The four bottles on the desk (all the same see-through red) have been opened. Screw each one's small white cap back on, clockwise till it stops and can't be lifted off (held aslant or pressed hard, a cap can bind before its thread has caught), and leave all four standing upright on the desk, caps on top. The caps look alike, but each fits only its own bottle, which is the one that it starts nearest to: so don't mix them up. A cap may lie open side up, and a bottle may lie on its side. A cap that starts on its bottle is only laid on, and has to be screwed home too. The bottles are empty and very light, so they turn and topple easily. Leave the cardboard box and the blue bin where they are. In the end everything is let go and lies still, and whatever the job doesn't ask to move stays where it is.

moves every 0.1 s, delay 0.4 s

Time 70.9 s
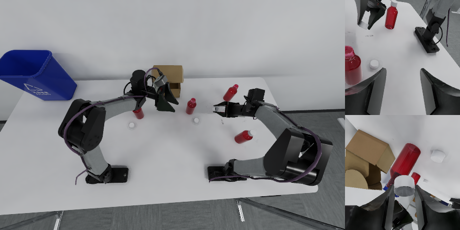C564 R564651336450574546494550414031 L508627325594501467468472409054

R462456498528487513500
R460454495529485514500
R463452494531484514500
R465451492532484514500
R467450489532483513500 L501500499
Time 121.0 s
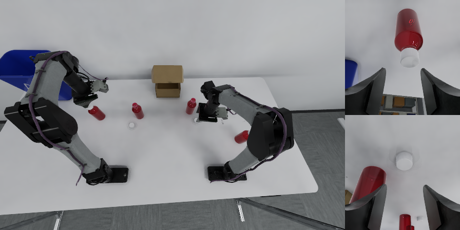C564 R543665328500600500489500401059 L389641337502600499534498406056

R498515504 L549480504517498492500
R498511503 L538484504514498493500
R498510504501500500495 L539486503514498492500
R498508504501500500495 L542486502514498491500
R498510503 L550485500516499489500
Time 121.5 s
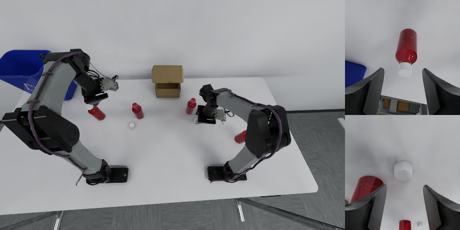C564 R543672328500600499489499401059 L405636338503599511533509406061

R499508501 L541484502514499490500
R499507501 L540484501514498489506
R499507501 L542486500514498488506
R499508501 L550489496515499487500
R499507501 L542488498513500488500
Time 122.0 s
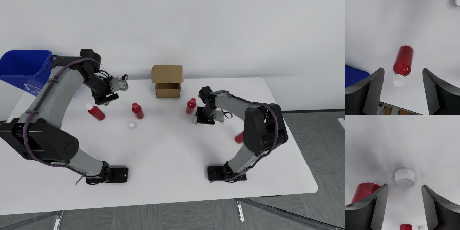C564 R543676328500600499488499401054 L419633338509597522532518407061

R499505501 L541487499514499487500
R499503502 L543489499514499485500
R499503501 L551492495514500484500
R499503500 L542490498513500486500
R499502500 L542490500513499484507
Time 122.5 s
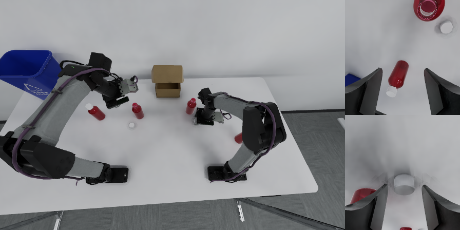C564 R543678328500600499488499401054 L433631335516593532534525409067

L544492499513498483507
L551495495513500481505
L542492498512500484500
R499501500500500500494 L542492501513499482505
R499500500500500500494 L544494502513498481500
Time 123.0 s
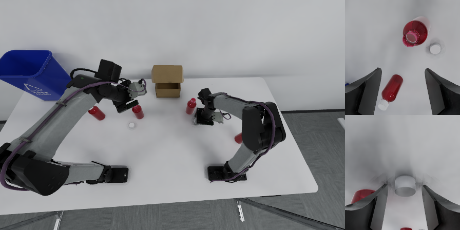C564 R543679329500600499488499401054 L446632332525588540537530412071

R499500500500500500488 L551498497513499479500
R499500500500499500488 L541492501512499482500
R499500500500499500488 L540491504512498481500
R500500500500499500488 L542492506513497479500
R500500500500500500488 L549498502513498478500
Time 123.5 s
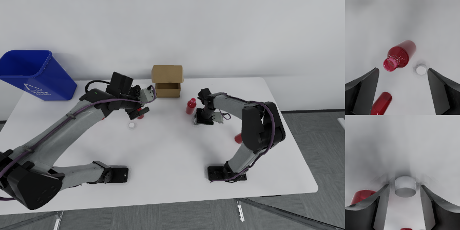C564 R543679329500600499488499401049 L459636329534582545540531414078

R500500500500500500488 L538492504511498481500
R500500500500500500488 L539489509512496480500
R500500500500500500494 L541490512513495478500
R500500500500500500494 L544499508511496478500
R500500500500500500494 L547504509510496477500
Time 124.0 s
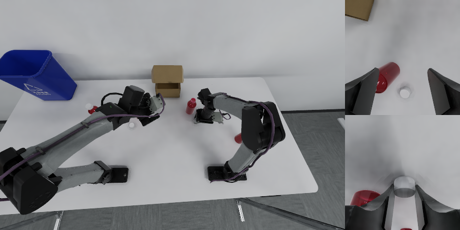C564 R543680328500600499488499401031 L473644325546575548543528414078

R500500500500500500504 L549502513510495475500
L543496514511495476500
L544492515511495474500
L546490517512495472500
L540488515511496475500
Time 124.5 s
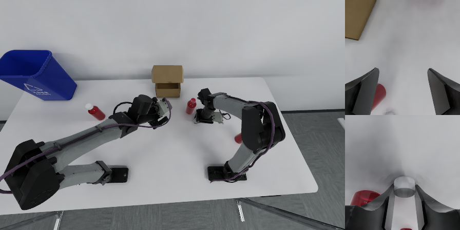C564 R543680328500600499488499401031 L487650325557563553550525417078

R501495499 L541489514511496474500
R501490498 L543486516512496471500
R501490498 L535482514511497475500
R507476496501496501500 L534485513511497474500
R513463495502493501500 L535480514512497470500
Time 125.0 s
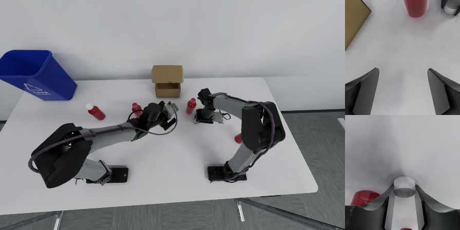C564 R543680328500600499488499401031 L501659328565549558557519420078

R513462495502493501500 L531480511511498474500
R518455498504491502500 L528479509511499475500
R521453500504487502500 L527468511513499473500
R525449499505484503500 L529469513513499472500
R526446499506482503500 L524472509511499475500
